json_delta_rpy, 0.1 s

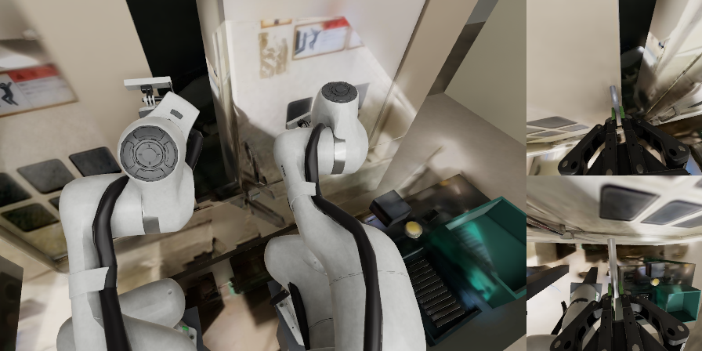R 233 -338 418, 21 -11 -97, 24 -96 16, 15. L 323 53 605, 81 3 -58, 3 -100 -1, 11. Camera -223 -19 1049, 60 -20 -77, -31 -95 0

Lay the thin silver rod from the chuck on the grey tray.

{"right": {"position": {"x": -2.9, "y": -25.3, "z": -11.6}, "rotation": {"roll": 1.4, "pitch": 1.3, "yaw": -3.3}, "grip": 0.00}, "left": {"position": {"x": 0.9, "y": -20.6, "z": 0.0}, "rotation": {"roll": 0.0, "pitch": 0.0, "yaw": -0.9}, "grip": 0.00}}
